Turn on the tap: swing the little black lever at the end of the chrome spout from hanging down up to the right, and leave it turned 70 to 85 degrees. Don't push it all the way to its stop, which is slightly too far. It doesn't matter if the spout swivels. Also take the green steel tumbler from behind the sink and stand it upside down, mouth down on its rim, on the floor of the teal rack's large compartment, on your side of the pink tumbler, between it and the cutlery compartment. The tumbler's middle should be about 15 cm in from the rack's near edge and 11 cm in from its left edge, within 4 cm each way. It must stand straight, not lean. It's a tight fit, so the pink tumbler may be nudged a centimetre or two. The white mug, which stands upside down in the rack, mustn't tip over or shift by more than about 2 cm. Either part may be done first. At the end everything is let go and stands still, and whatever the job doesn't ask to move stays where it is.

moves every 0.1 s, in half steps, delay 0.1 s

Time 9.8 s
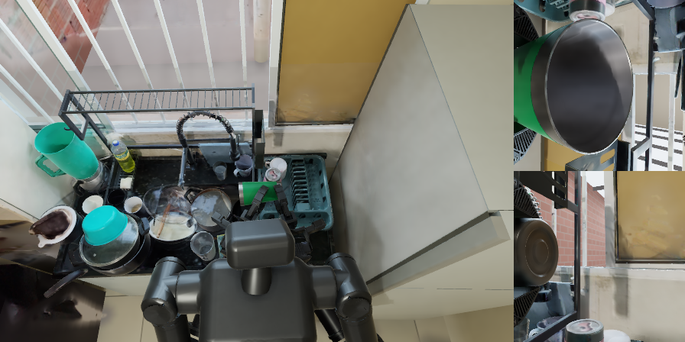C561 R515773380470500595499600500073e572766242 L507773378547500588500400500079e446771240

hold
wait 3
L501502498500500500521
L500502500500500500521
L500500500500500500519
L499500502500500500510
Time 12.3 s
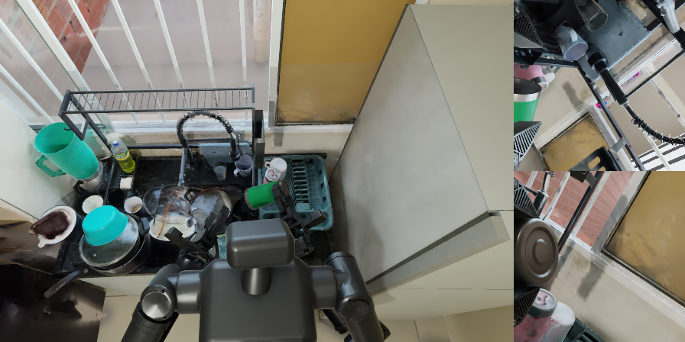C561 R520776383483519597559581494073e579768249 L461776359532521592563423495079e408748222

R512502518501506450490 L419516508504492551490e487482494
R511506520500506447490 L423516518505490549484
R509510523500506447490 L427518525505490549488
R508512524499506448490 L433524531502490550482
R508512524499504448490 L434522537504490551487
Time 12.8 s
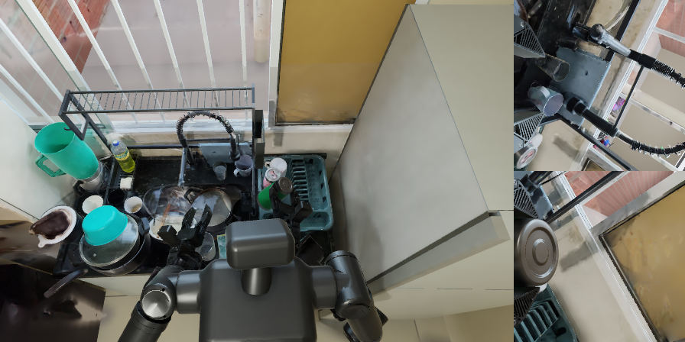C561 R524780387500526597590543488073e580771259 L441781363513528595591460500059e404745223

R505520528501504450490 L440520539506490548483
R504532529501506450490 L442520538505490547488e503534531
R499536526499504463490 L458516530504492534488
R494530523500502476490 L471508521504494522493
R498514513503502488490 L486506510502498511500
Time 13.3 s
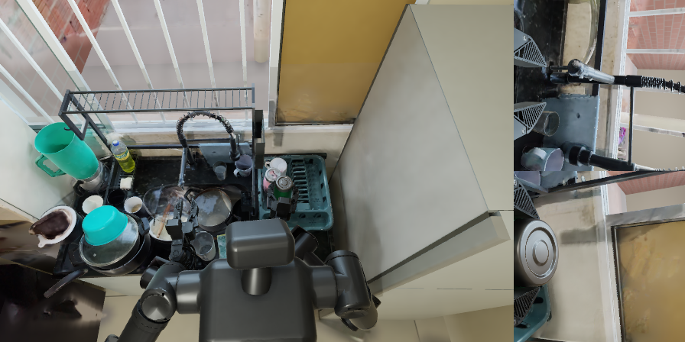C561 R525788393515525596599503484073e578774269 L427786371494526596600497507039e403751229

R497504505 L498502503
hold
R501496503
R501494503
R499496502
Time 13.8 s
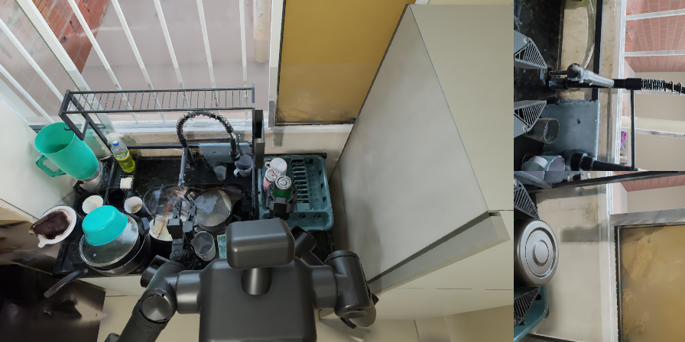C561 R525789394516523596599499484073e577774271 L425786372492525596600500508037e403752230

hold
hold
hold
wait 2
R500518507
R495536514504500498490
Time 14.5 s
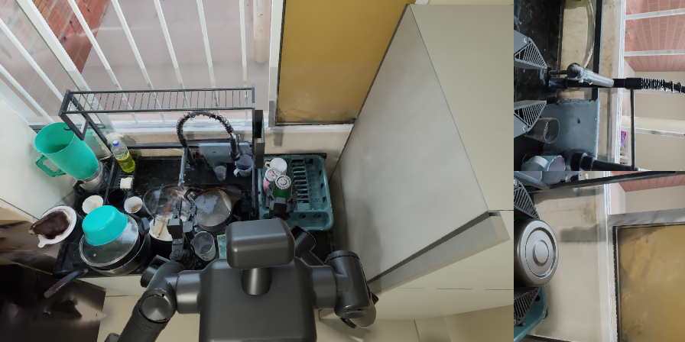C561 R525790394516522596599500483073e576774271 L426786372492525596600500508037e403752230

R493556510
R493566503
R498558499
R497544498
R496532499
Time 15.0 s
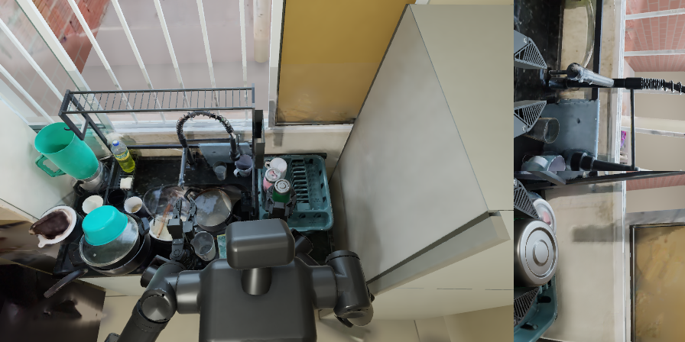C561 R525802396517521596599499483073e574775272 L426786372493525596600500508037e403752230

R496530499
R497516501e503500509
R496506499e506500509
hold
hold
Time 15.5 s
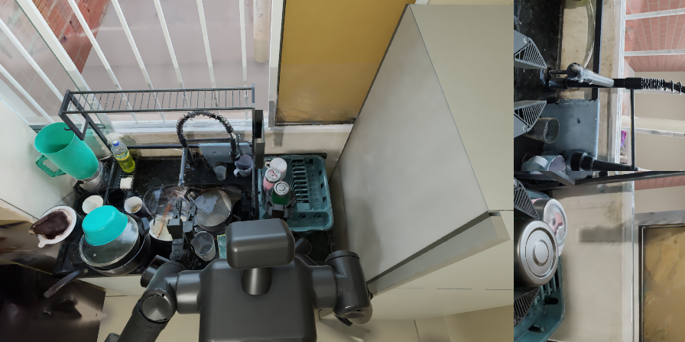C561 R525807396516521596599499483073e574775273 L426786372493525596600500508037e403752230

hold
hold
R500500500499500502520
R500500500499500502520
R500498500502500501518
R500502500500500500509
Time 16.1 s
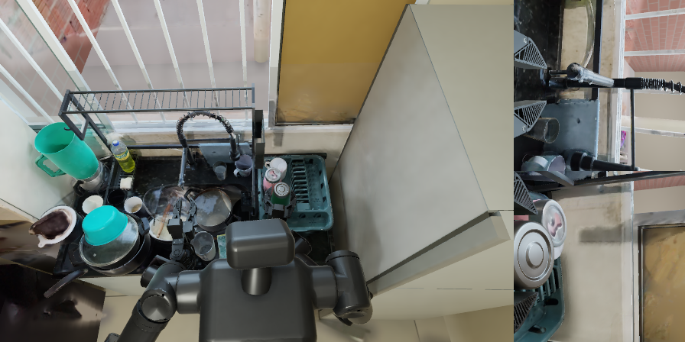C561 R525806396516520597599500483090e574775273 L426786372493525596600500508037e403752230

R500506500
hold
hold
hold
R495496475
R491490453
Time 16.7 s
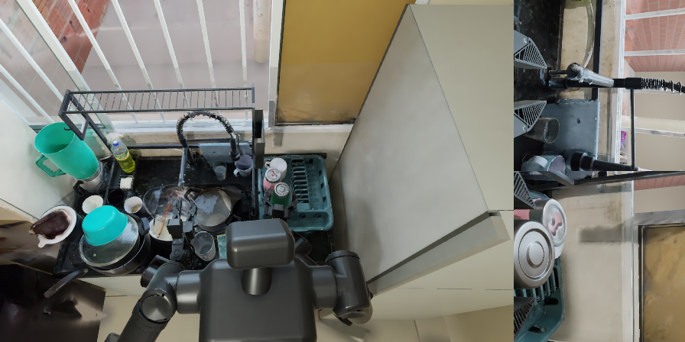C561 R525806395516521596599500483092e574775272 L426786372493525596600500508037e403752230

R485488419500502500500
R484486399498504499500
R484492414
R487496441
R496498471
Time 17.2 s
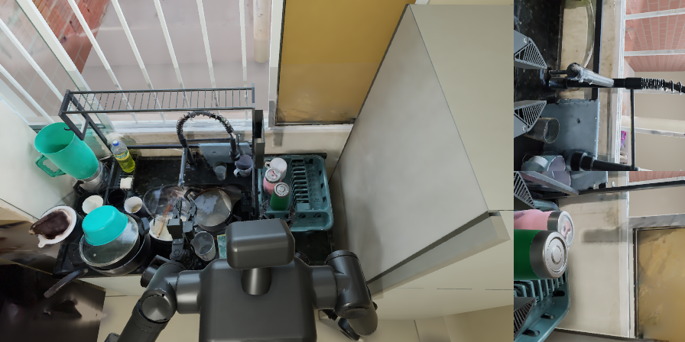C561 R521802378518520596598500481092e576773263 L426786372493525596600500508037e403752230

R499502487
R502502497
R502502497
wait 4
L483506522500506500500
L467510545500512500500
L458510561501510503495
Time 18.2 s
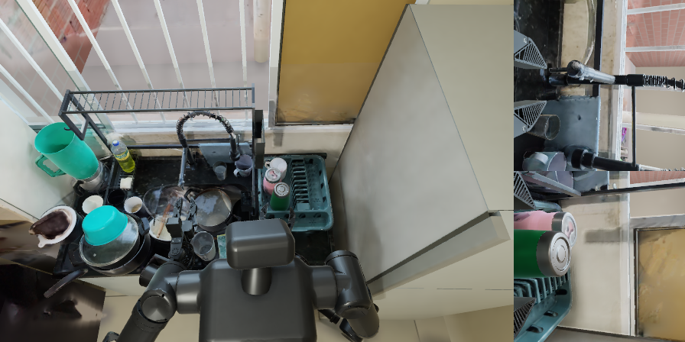C561 R521802375518521596598500481092e577773261 L425787374497526597600499504037e402753232

L469510566501508503495
L482510562502502501490
L491508556502500501493e510536546
L499506533500500500469
L497498512501498498472
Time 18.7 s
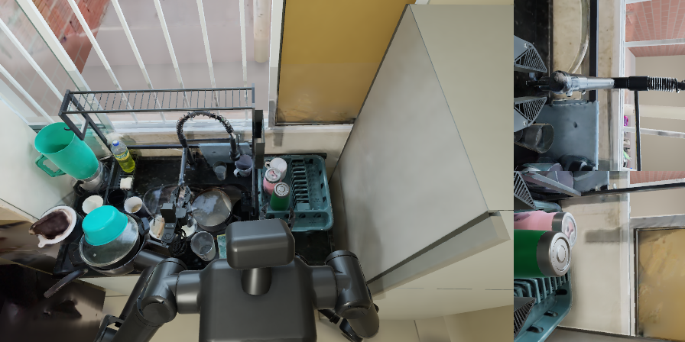C561 R521802375518521596598500481092e577773261 L420790388501526597600500499023e399758243

L497500501500498500482
L498504499500500500494
L498504499500500500494
L498504499500498500494
L498504499
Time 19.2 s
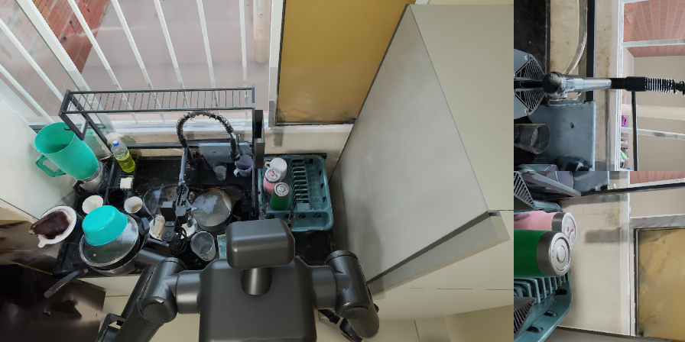C561 R521802375518521596598500481092e577773261 L420790389501525597600500499007e400759244

hold
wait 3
L503502499499500487494
L507502500498500474494
L510500500499502463494
L513498499499502456494
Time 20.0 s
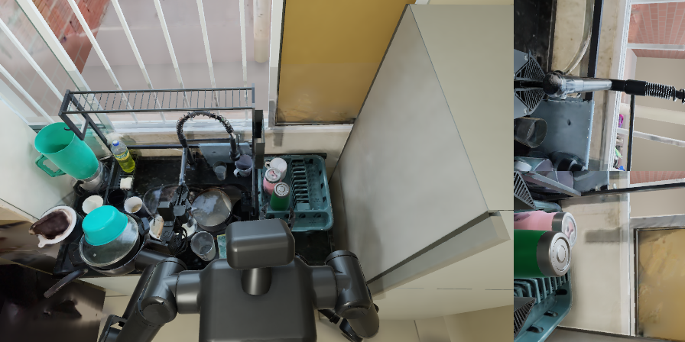C561 R521802375518521596598500481092e577773261 L421790389504525597599487499006e402760243

L513498499499500451494
L516496498500500447494e540518491
L516494498499500444494e542520492
L516492498501500442494
L513490499499500444494
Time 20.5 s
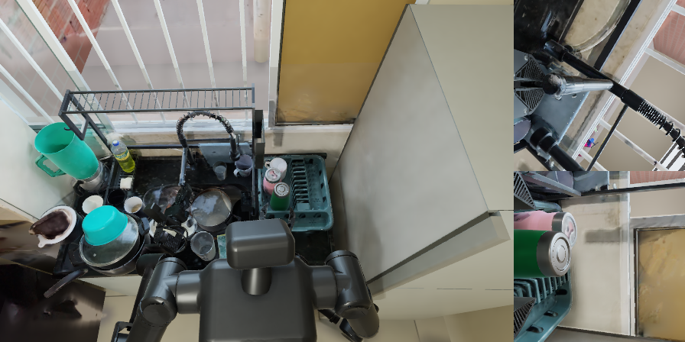C561 R521802375518521596598500481092e577773261 L425789389515520597582443499006e409764242

L513488499498500443494
L511486498499500444494
L511486498501500445494
L508486498501500450494
L507486500500502454494
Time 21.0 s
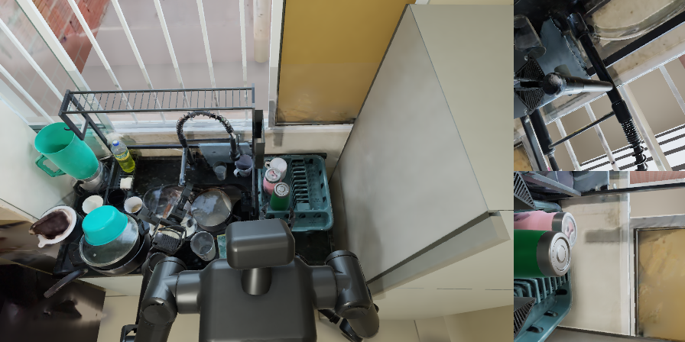C561 R521802375518521596598500481092e577773261 L428785389523511597544410499006e415766242

L506488499500502461494
L504490498501500467494
L503494499500500483494
Le491496499
Le488496499
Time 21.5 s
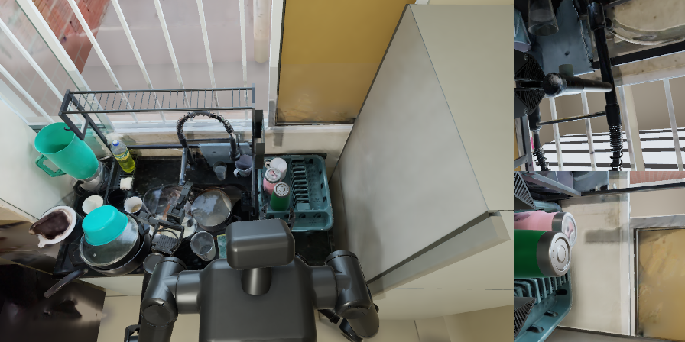C561 R521802375518521596598500481092e577773261 L428783389525504597518402499006e417768242

hold
hold
hold
L503498499501500498520
L503498499501500498520
L501498498500500500517
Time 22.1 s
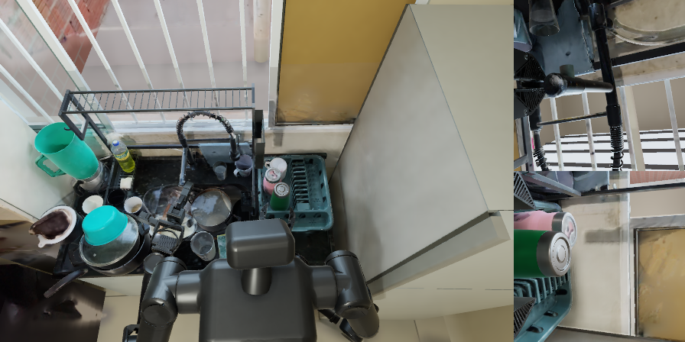C561 R521802375518521596598500481092e577773261 L429784389526504596518402500013e416767242

L497496501502500501507
L497496501
L497496501
hold
hold
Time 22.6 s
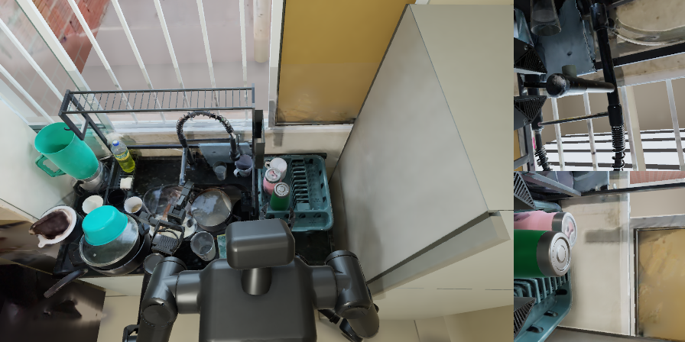C561 R521802375518521596598500481092e577773261 L429784389526504596518402499025e416766240

L494498481
L488498460
L481500432498500499509
L478500412498500499509
L480504426497500501509
L488506446497500501505e489460456
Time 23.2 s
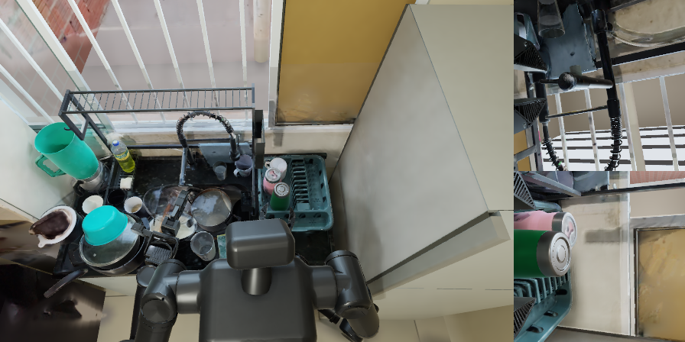C561 R521802375518521596598500481092e577773261 L425782376526503596518402498032e415760231

L496502473e489476478
L500504490
hold
hold
hold
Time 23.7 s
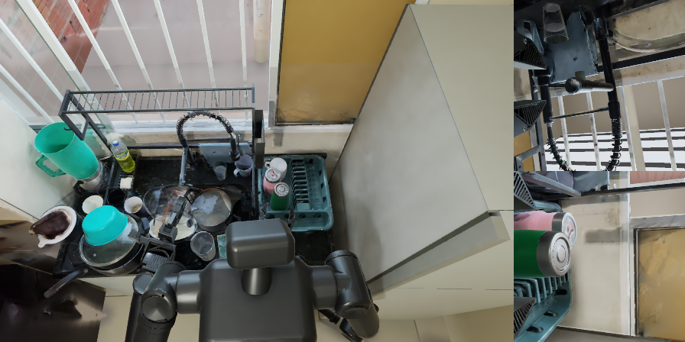C561 R521802375518521596598500481092e577773261 L424783371526504596518402499036e414756227

hold
hold
hold
hold
hold
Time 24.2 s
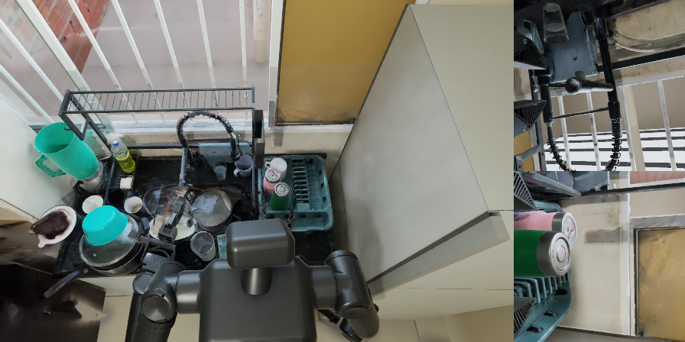C561 R521802375518521596598500481092e577773261 L424783371526504596518402499036e414756227

hold
hold
hold
hold
hold
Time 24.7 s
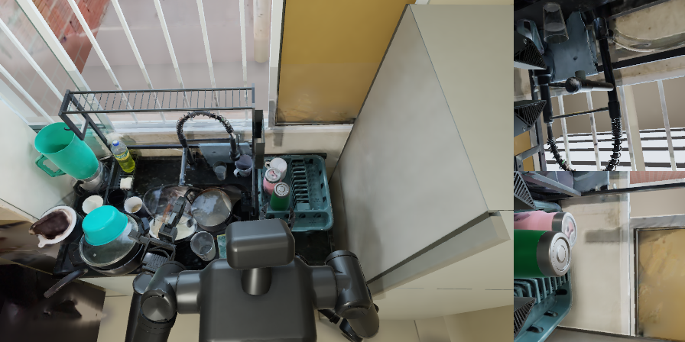C561 R521802375518521596598500481092e577773261 L424783371526504596518402499036e414756227

done
